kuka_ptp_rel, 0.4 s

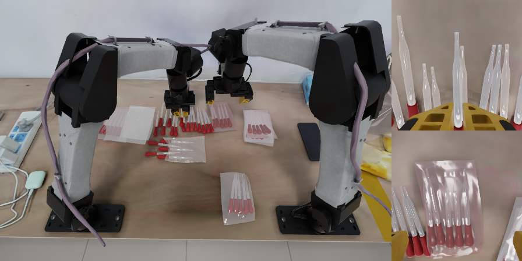R joints 31 120 99 -63 2 28, 368 -93 75, 10 2 -99, 6 -100 -2, 93. L joints -34 129 102 -65 2 -35, 349 65 27, -4 -1 -100, 2 -100 1, 5. Camera -79 1 562, 55 2 -83, 1 -100 -2

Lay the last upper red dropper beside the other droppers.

R: PTP_REL {A1 -0.03, A2 3.05, A3 4.39, A4 -1.70, A5 -0.11, A6 0.05}
R: GRIP(94.0)
L: PTP_REL {A1 -0.06, A2 0.31, A3 0.50, A4 -0.33, A5 -0.16, A6 0.08}
L: GRIP(1.4)
